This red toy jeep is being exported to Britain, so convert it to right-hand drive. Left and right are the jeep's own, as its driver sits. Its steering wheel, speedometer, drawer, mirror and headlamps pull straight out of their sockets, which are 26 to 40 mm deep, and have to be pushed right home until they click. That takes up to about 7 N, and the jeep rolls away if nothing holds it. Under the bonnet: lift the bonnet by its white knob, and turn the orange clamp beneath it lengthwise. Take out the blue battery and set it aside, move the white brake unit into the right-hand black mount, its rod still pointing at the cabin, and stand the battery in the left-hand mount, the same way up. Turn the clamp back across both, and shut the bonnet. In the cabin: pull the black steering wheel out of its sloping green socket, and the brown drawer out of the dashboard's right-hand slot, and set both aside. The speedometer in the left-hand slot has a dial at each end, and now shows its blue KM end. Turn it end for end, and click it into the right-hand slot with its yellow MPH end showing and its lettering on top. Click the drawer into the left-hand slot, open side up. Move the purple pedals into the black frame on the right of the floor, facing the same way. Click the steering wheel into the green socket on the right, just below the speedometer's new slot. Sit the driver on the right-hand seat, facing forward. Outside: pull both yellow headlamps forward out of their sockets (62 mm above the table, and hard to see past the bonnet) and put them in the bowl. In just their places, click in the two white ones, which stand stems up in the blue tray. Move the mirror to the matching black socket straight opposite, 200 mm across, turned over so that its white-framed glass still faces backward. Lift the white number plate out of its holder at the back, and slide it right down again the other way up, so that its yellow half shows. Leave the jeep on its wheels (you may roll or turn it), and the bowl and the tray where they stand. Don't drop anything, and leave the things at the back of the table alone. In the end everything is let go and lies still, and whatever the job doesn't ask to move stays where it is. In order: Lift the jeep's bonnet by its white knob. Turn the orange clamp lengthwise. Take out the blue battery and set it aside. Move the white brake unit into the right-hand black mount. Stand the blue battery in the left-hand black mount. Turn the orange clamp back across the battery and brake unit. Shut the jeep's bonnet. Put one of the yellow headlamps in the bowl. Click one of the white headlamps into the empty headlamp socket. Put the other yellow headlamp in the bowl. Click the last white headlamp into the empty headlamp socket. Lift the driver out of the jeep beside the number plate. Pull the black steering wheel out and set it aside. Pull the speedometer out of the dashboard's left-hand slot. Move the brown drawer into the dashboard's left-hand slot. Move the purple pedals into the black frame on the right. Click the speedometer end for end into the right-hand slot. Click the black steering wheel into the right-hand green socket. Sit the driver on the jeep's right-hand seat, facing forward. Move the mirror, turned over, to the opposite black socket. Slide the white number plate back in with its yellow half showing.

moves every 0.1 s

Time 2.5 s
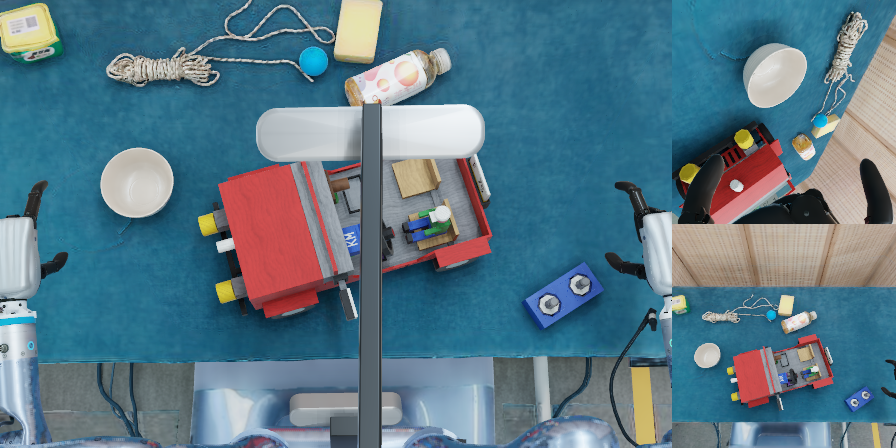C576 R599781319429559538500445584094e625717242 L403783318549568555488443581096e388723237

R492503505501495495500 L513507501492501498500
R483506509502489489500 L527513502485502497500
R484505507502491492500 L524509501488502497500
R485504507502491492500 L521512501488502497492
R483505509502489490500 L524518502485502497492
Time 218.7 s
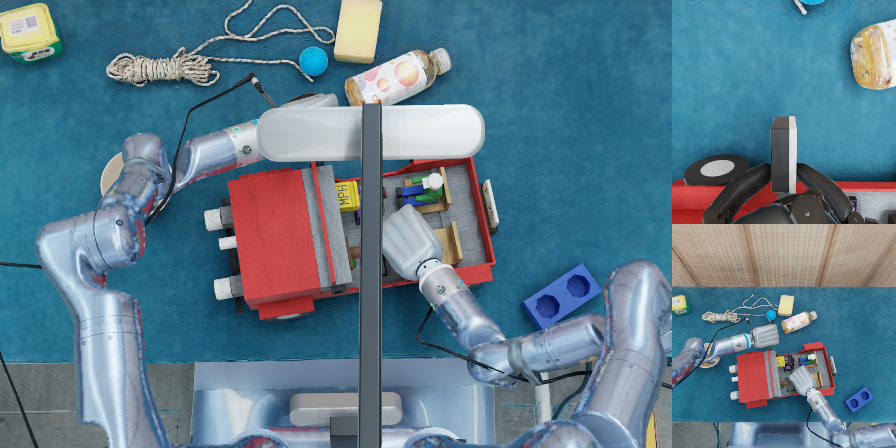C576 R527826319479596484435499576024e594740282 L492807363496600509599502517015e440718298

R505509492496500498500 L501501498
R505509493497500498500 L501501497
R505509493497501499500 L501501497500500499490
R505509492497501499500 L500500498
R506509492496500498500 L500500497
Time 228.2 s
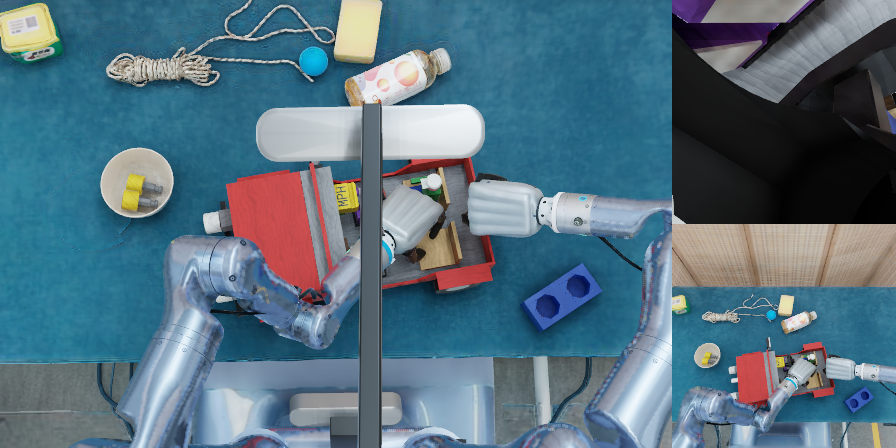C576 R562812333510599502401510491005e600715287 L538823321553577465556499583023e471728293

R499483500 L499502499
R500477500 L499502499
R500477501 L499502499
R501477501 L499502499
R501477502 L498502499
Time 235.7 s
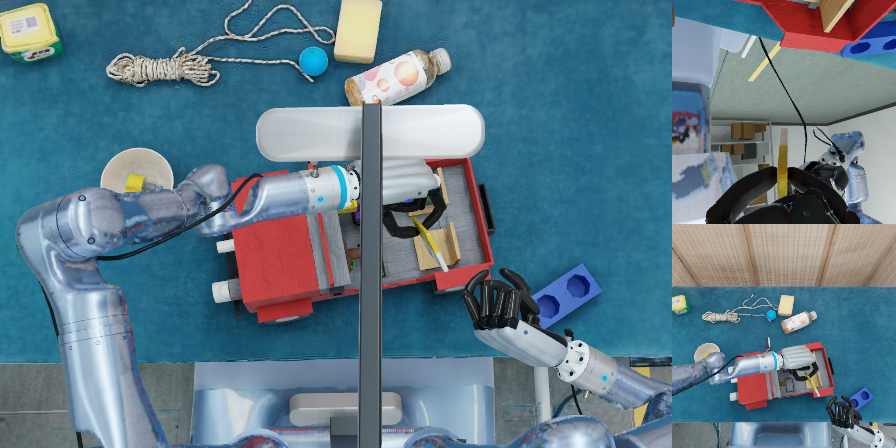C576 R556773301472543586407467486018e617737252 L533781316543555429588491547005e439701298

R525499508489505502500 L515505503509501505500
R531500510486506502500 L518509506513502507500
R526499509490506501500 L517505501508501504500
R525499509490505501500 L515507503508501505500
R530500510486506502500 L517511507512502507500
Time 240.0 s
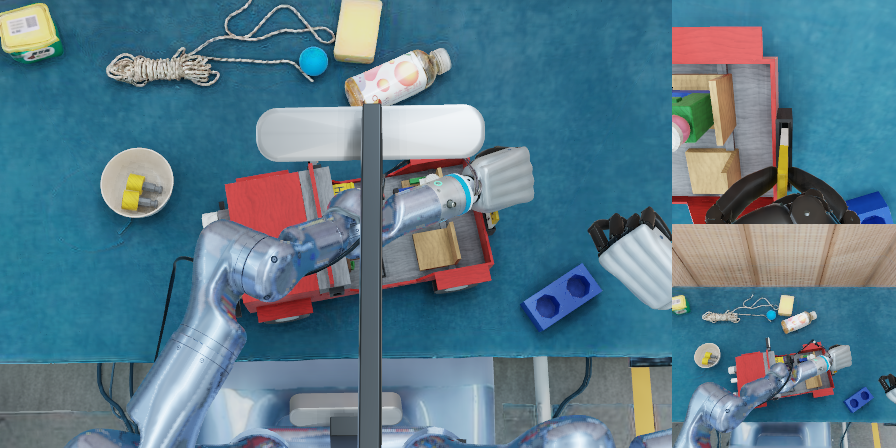C576 R597773316483587546414465536018e624710250 L560805340498600500598502518005e481716291

L499506500
L499507500
L499508500
L499507499
L497509498499499501500
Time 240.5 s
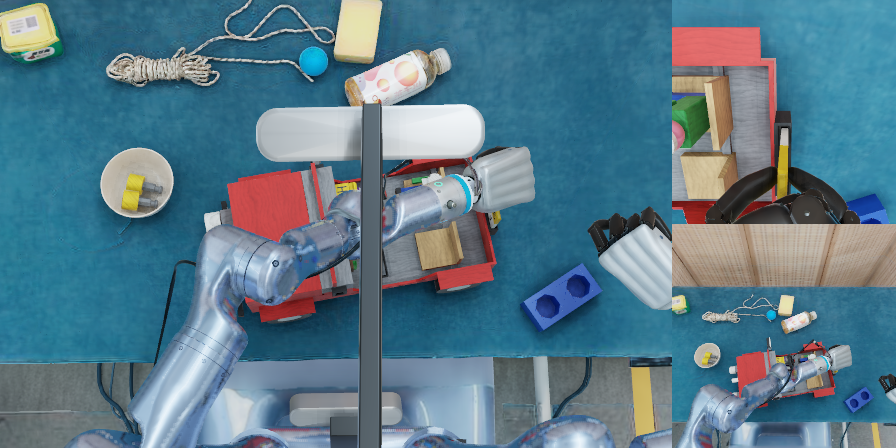C576 R597773316483587546414465536018e624710250 L561806340500600500598500519005e482719291

L496512498498497501500
L500500500500500500500
L500500500500500500500
hold
hold
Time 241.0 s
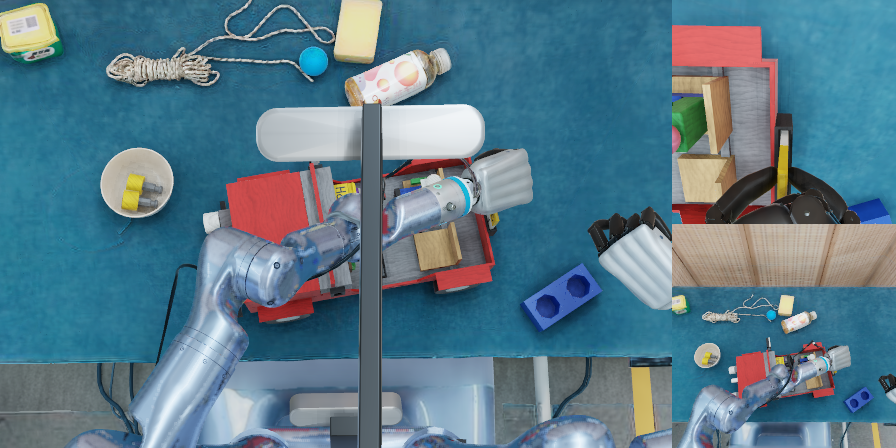C576 R597773316483587546414465536018e624710250 L561808340499600499598501519005e482720291

hold
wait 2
L500503500
L500506500
L500505500
L500505500
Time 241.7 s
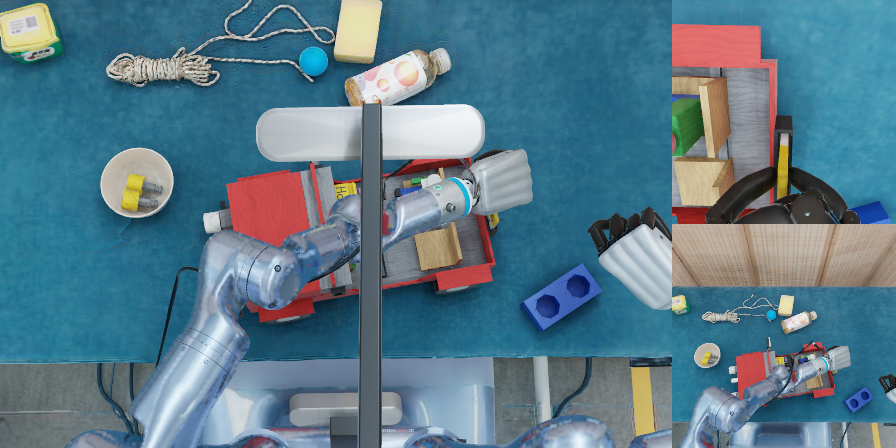C576 R597773316483587546414465536018e624710250 L561809340499600499598501520005e482721290

L499507500
L499507499
L499507499
L499507500
L498506500
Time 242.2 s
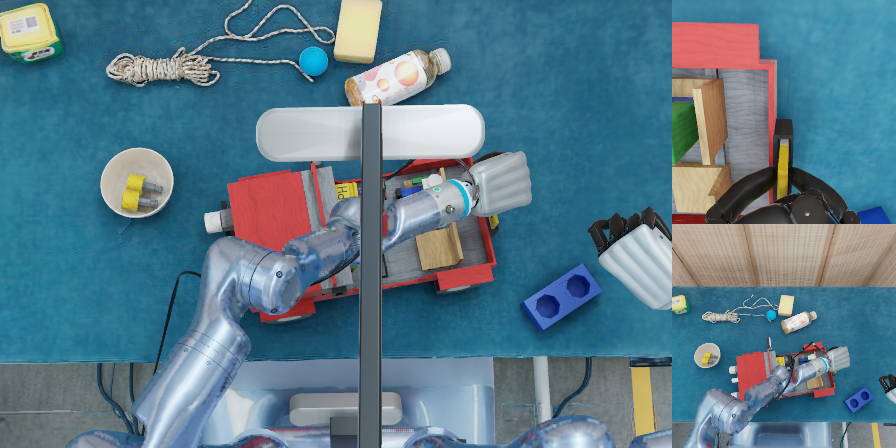C576 R597773316483587546414465536018e624710250 L561812340500600499598500520005e482724289

L498504500
L498502500
L499502499
L499502499
L498502499
L499502499
L499501500
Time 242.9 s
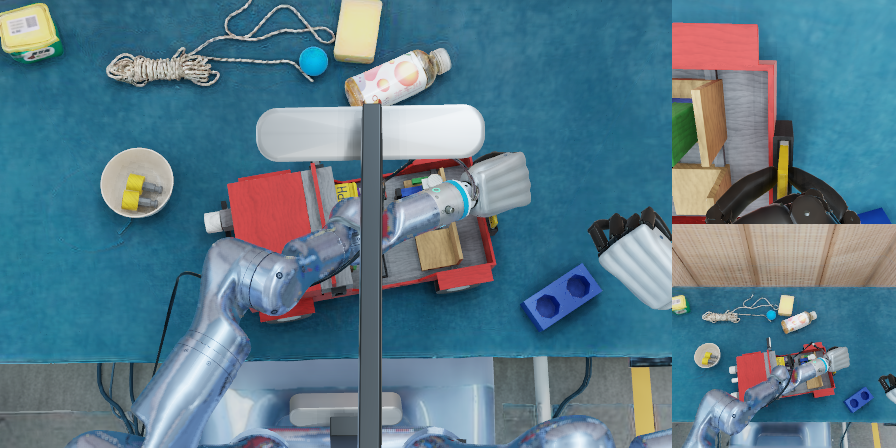C576 R597773316483587546414465536018e624710250 L561812340500600499598500520005e482725289

hold
hold
hold
hold
hold
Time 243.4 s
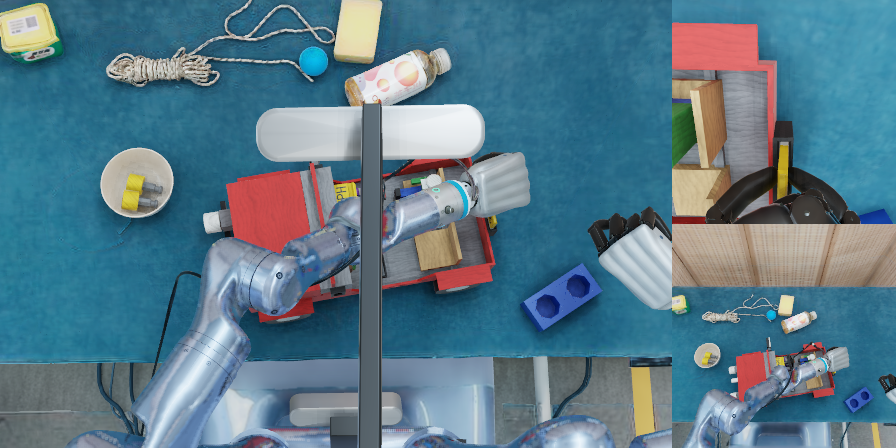C576 R597773316483587546414465536018e624710250 L561813340499600499598501520005e482725289

hold
hold
L500500500500500500524
L500500500500500500524
L500500500500500500513
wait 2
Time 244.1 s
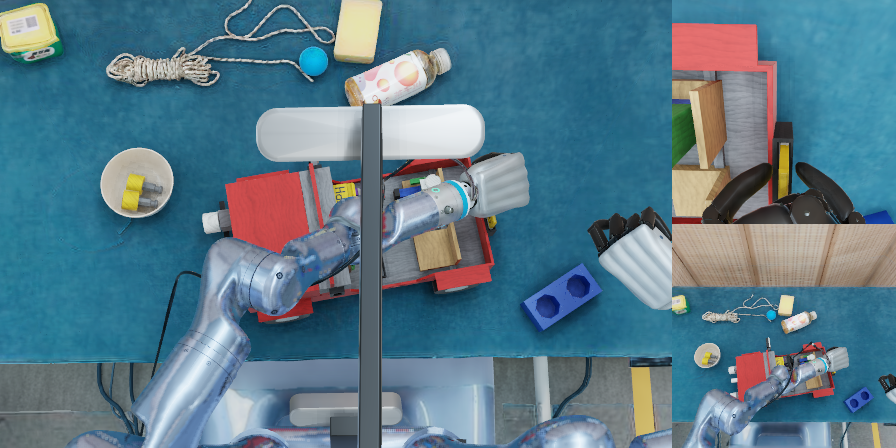C576 R597773316483587546414465536018e624710250 L560813340499600499598501520017e482723289

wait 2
L498481500
L495464500
L485460503
L474472502
L467481500
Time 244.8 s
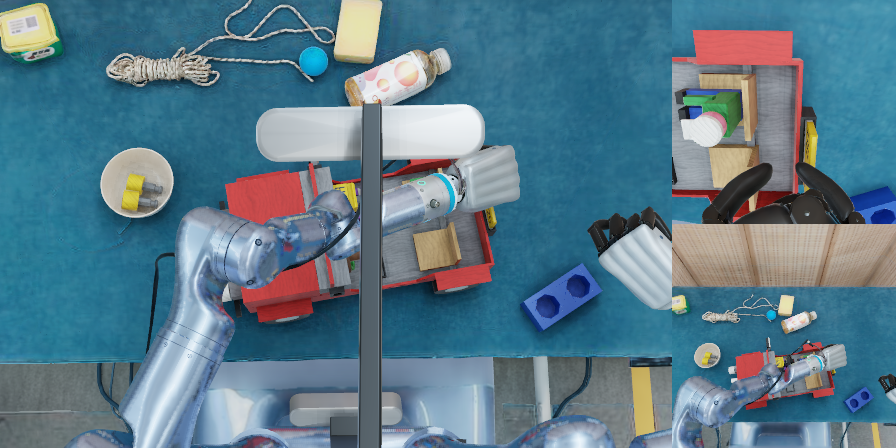C576 R597773316483587546414465536019e624710250 L553801339499600499598501519017e476709294

L479487502
L478490503
L470491500
L462489502
L476491502
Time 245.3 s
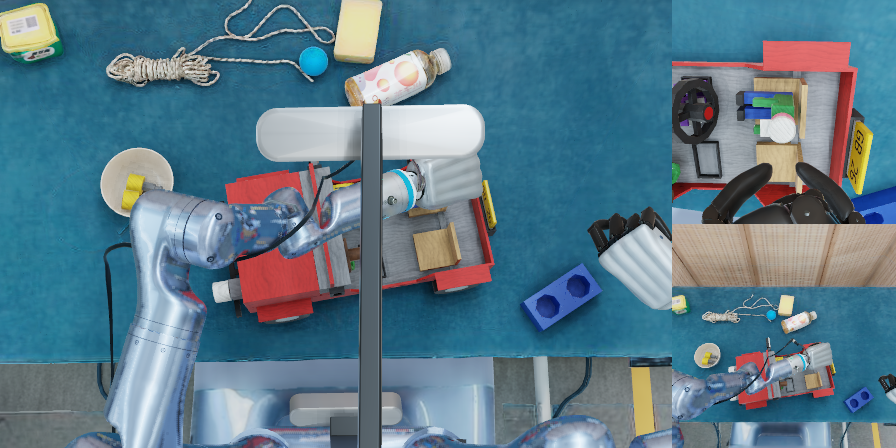C576 R597773316483587546414465536019e624710250 L539796339499600499598501520017e467701297

L476493502
L470493499
L461492501
L475494501e477493502
L475494501e476494501
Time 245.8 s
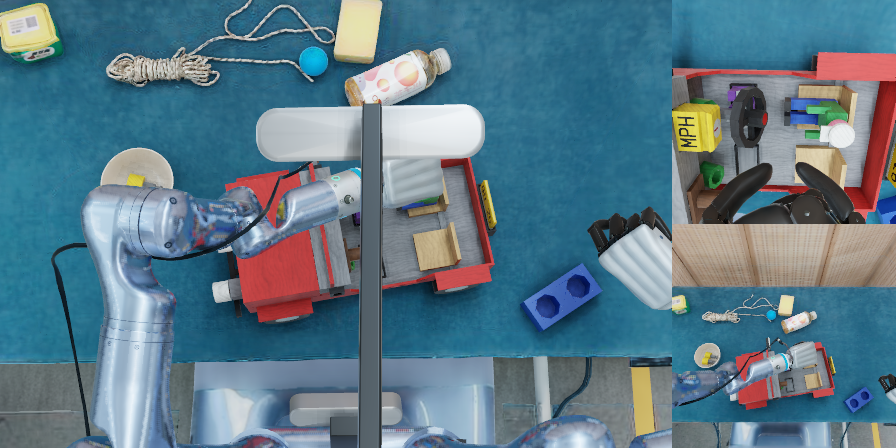C576 R597773316483587546414465536019e624710250 L526793338499600499598501520017e456696298

L470493499
L462493501
L475495501
L475496501
L470494499
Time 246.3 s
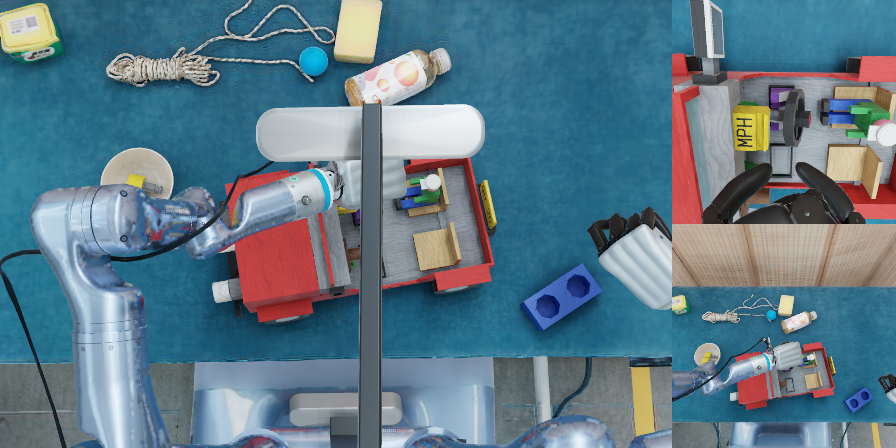C576 R597773316483587546414465536019e624710250 L512791337499600499598501519017e446693297

L460495501
L475496501
L474496501
L469495498
L460496500
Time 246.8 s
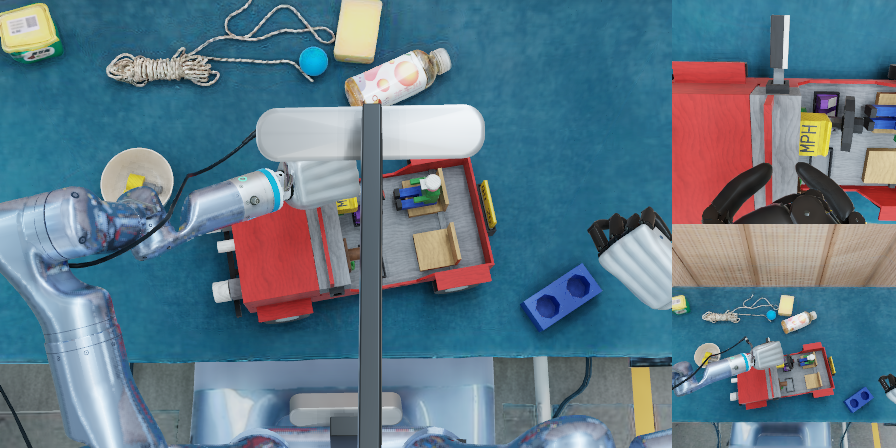C576 R597773316483587546414465536019e624710250 L496789336499600499598501520017e436690295

L475497500
L475497501
L469496500
L460496502
L474496501
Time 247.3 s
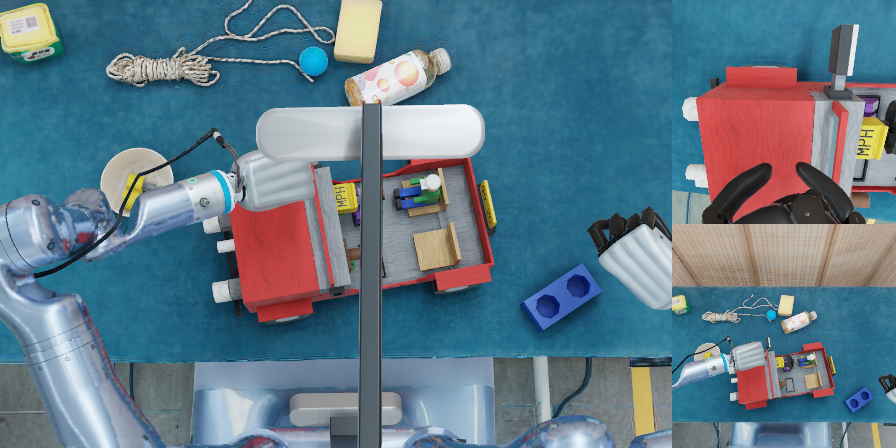C576 R597773316483587546414465536019e624710250 L483788335499600498598501520017e429688292

L474497501
L468496500
L459497501
L474497501
L474498501
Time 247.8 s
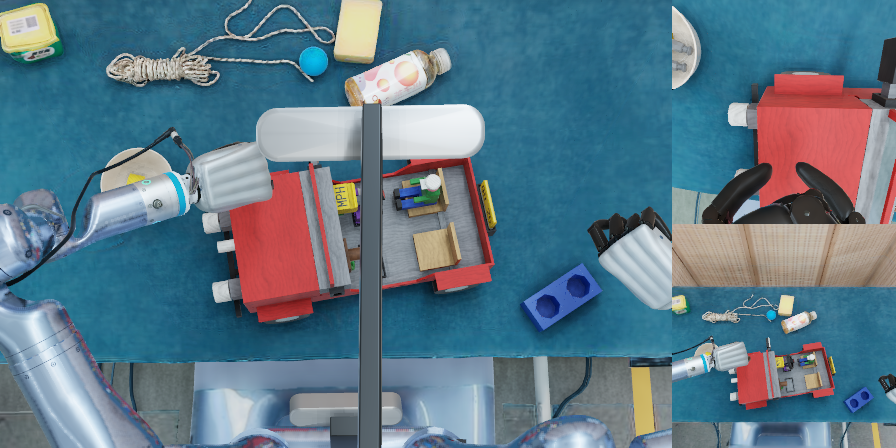C576 R597773316483587546414465536019e624710250 L468786334499600499598501520017e422688289

L469497500
L460497501
L474497501
L474498501
L468498499
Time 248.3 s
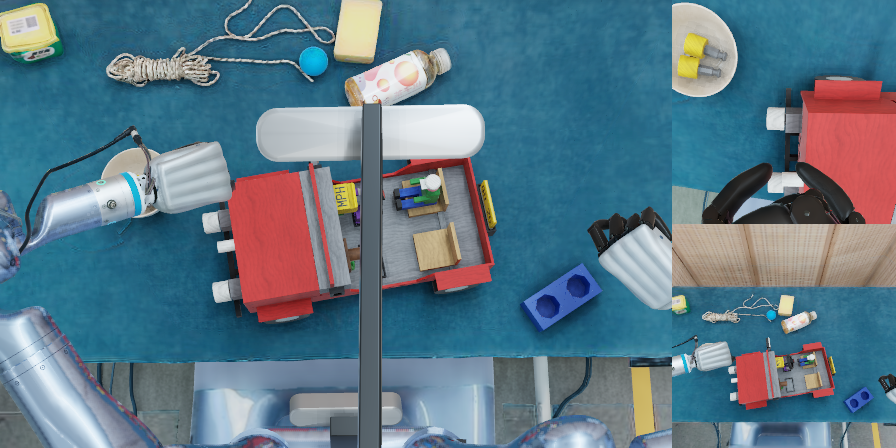C576 R597773316483587546414465536019e624710250 L453785334500600499598501520017e417690286

L462499499
L475499500
L480500500
L481501499
L480502499
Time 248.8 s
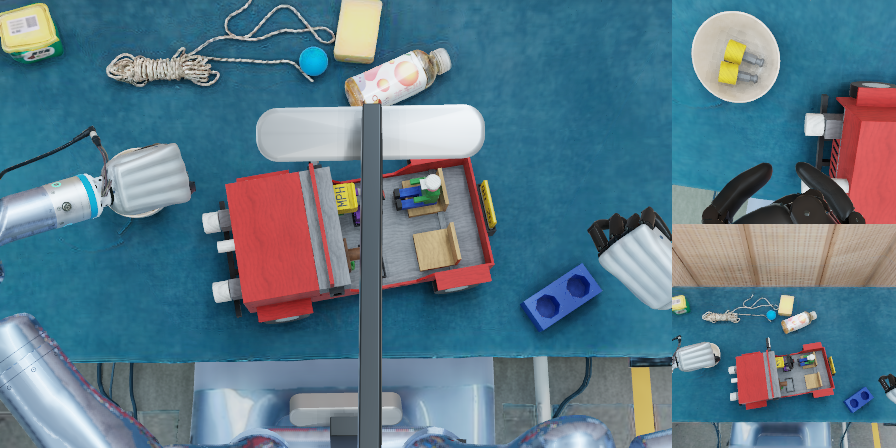C576 R597773316483587546414465536019e624710250 L440785333499600499598501520017e412693284

L485501499
L488501499
L490501500
L492501500
L492501499
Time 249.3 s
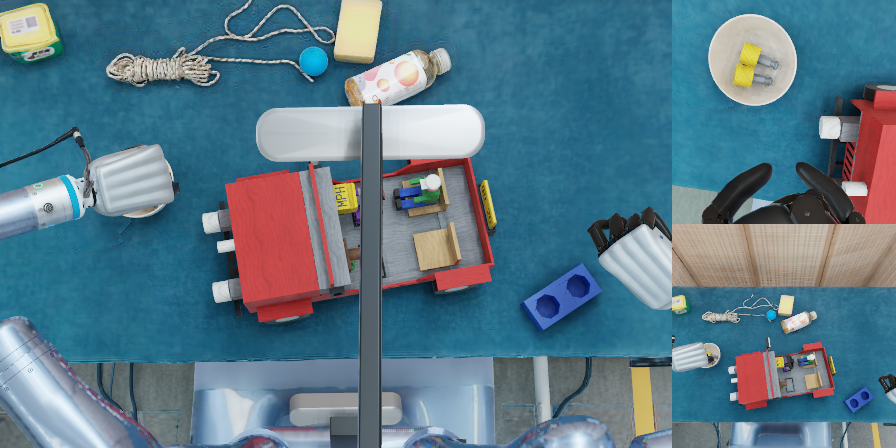C576 R597773316483587546414465536019e624710250 L435785333499600499598501520018e410696283

L492501499
L492501500
L495500500
L497500500
hold
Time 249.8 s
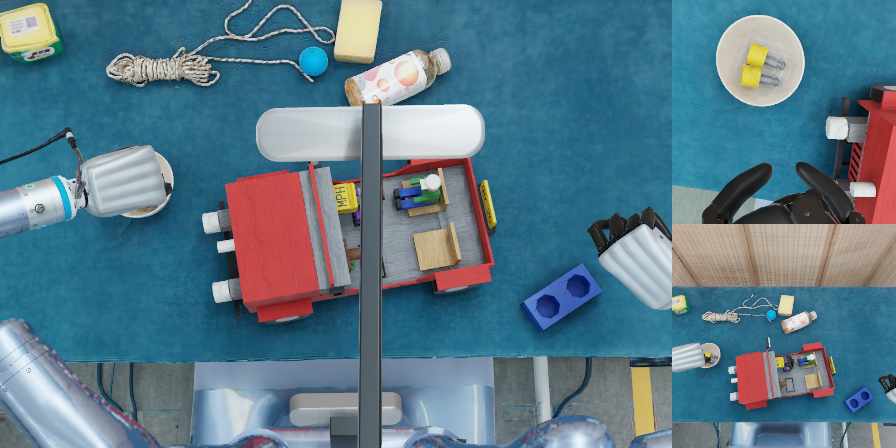C576 R597773316483587546414465536019e624710250 L433786333499600499598501520018e409697283

hold
hold
hold
hold
hold
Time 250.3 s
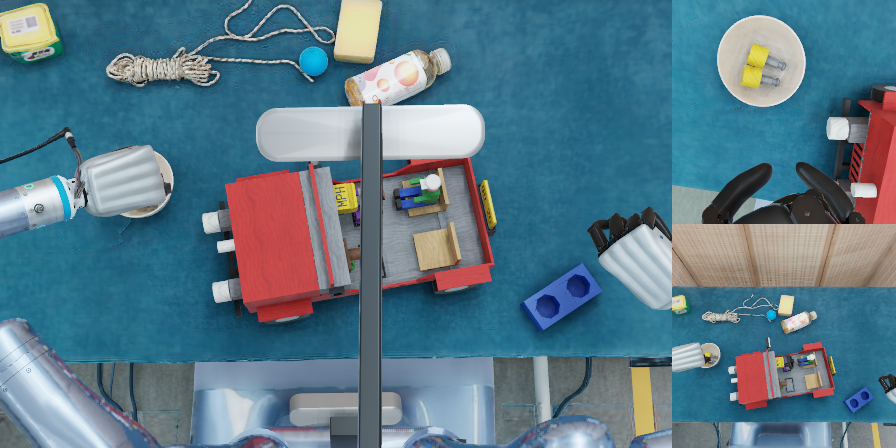C576 R597773316483587546414465536019e624710250 L433786333499600499598501520018e409697283

hold
hold
hold
hold
hold
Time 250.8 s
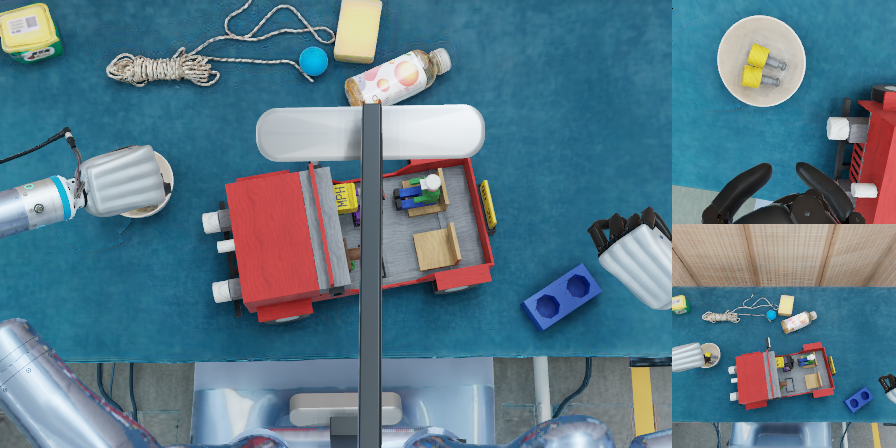C576 R597773316483587546414465536019e624710250 L433786333499600499598501520018e409697283

hold
hold
hold
hold
hold
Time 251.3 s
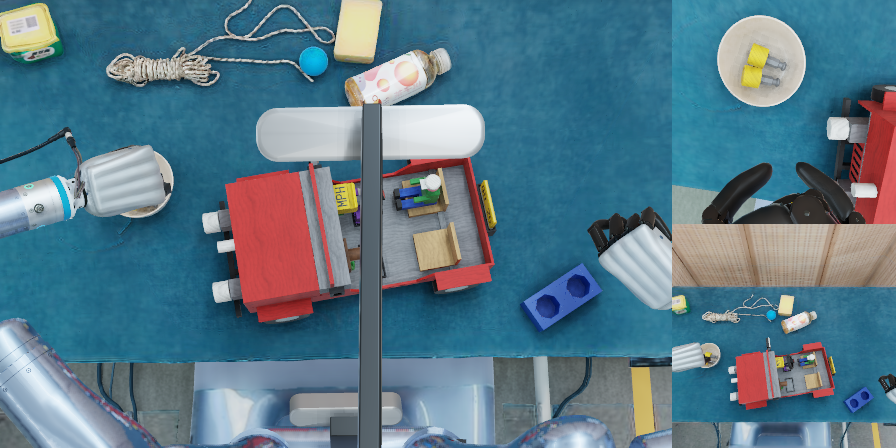C576 R597773316483587546414465536019e624710250 L433786333499600499598501520018e409697283

done
